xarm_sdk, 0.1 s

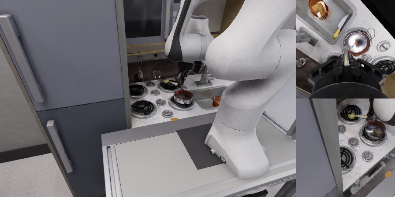R 385 -7 152, 21 0 -98, -63 76 -14, 17. Camera -308 359 588, 79 -22 -57, -27 -96 0
arm.set_servo_cartesian([385.3, -7.0, 151.7, -172.1, 9.5, -139.1])
arm.set_gripper_position(167)

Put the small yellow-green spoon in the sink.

arm.set_servo_cartesian([371.2, -43.5, 156.6, -171.3, 8.3, -138.9])
arm.set_gripper_position(3)
